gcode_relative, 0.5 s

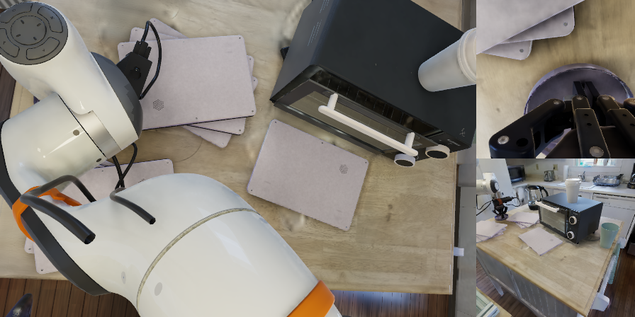R 610 308 15, 1 0 -100, -95 30 -1, 8. Camera 454 202 735, 7 -26 -96, -3 -97 26

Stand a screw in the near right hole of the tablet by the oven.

G91 G1 X0.6 Y0.3 Z0.8 A0.0 B-0.2 C-0.1 S0.1
